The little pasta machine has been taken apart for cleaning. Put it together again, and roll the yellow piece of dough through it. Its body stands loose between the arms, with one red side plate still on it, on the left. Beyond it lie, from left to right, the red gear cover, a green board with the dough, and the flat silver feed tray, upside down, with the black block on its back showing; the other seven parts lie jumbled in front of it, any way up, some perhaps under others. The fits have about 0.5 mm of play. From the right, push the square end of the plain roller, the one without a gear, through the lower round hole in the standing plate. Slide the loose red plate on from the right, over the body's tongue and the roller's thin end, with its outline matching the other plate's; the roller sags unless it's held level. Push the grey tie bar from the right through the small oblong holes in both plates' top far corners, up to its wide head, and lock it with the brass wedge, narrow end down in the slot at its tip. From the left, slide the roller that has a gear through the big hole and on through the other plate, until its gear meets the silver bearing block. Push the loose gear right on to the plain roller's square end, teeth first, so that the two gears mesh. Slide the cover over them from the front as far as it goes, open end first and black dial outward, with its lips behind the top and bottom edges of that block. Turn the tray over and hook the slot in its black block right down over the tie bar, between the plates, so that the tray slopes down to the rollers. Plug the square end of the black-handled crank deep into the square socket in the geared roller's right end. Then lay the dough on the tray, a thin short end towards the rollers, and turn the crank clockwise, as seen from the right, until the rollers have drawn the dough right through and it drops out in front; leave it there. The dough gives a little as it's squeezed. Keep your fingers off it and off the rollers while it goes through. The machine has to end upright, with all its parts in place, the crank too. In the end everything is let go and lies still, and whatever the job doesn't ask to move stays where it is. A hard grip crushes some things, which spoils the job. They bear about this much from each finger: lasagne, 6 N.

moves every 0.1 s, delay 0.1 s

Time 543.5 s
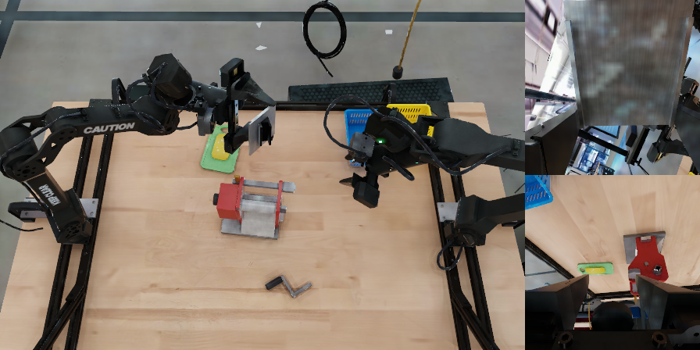C567 R538712341444582516473501404055 L499666344588482456498591459066

hold
L501500501
L503501501499499501490
L507501501498497503490
L510502501496495505490
L513503502496493506490
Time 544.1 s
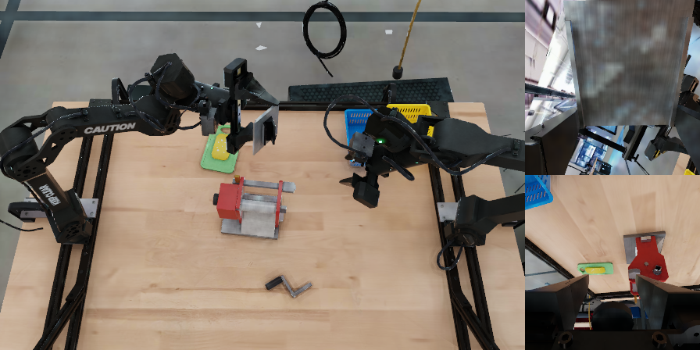C567 R538712341444582516473501404055 L501667345590484459497590457066

L515504502496492507490
L516506502496491509490
L516510501496490511490
L515514501498489513490
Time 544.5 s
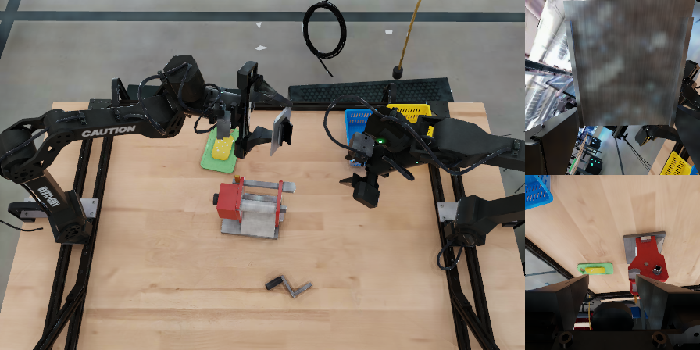C567 R538712341444582516473501404055 L507670345595493470491587452066

L513517501499488514490
L510520499500488516490
L506522498502488518490
L501524497504488519490
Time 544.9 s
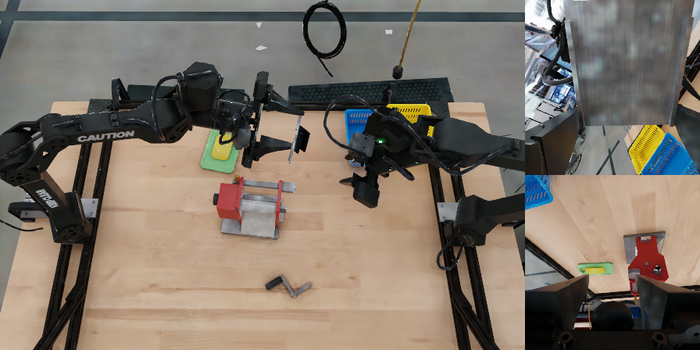C567 R538712341444582516473501404055 L511677345598514486481584449066

L496525496506489520490
L490525495507490521490
L485524495509491522490
L481523495511492522490
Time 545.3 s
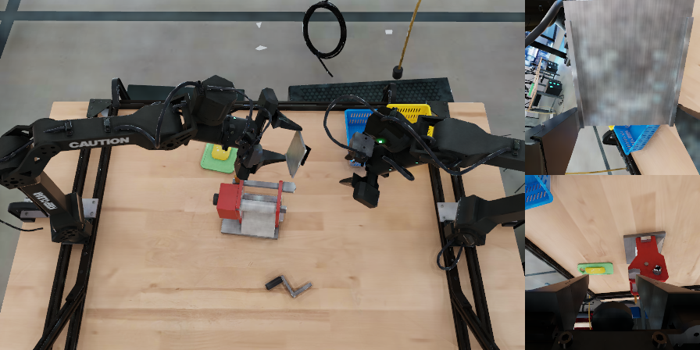C567 R538712341444582516473501404055 L509688343591542502464580453066

L477521496512493521490
L474517497512495520490
L473513497512496519490
L472510498512497519490
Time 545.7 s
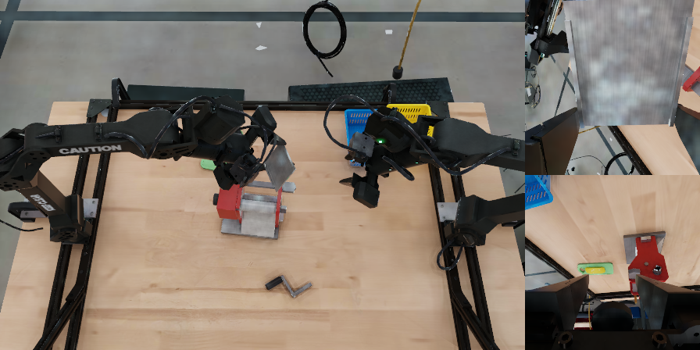C567 R538712341444582516473501404055 L499695341574565518444574462066

L473507499512498517490
L475504500511499515490
L478502501510500512490
L481501501508500510490
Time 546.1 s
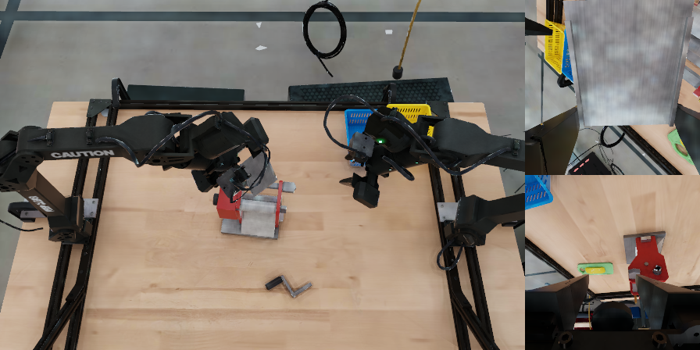C567 R538712341444582516473501404055 L488698341557576530429564472066

L487500500506500507490
L492499500503500504490
L497500500
hold
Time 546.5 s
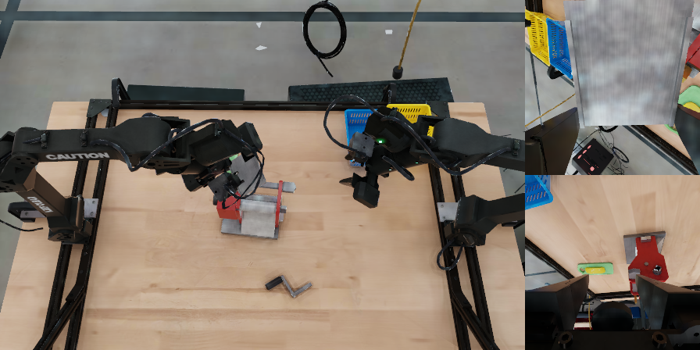C567 R538712341444582516473501404055 L483698341550579536423560477066

hold
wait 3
L502503501502500503490
L506510504508501509490
L510518508515502518490
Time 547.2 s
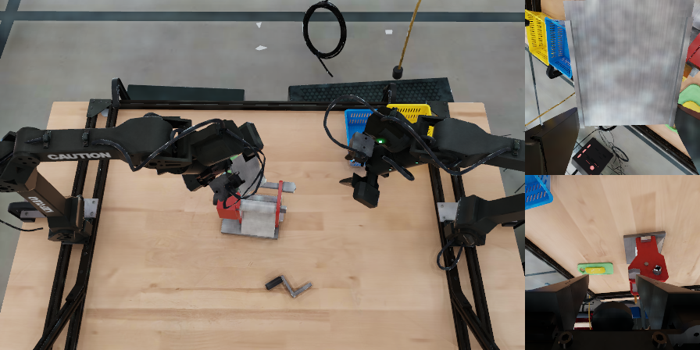C567 R538712341444582516473501404055 L484698342548579538421558478066

L514525510522503526490
L515527509526505530490
L516525507527508530490
L515522504525509528490
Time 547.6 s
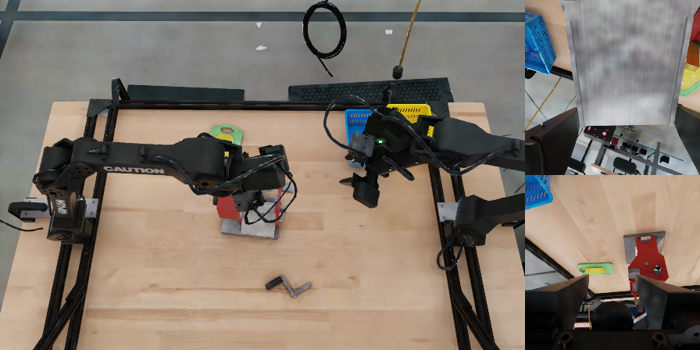C567 R538712341444582516473501404055 L489708345523577559405530498066

L513517502520508523490
L508510501513505515490
L503504500506502507490
hold
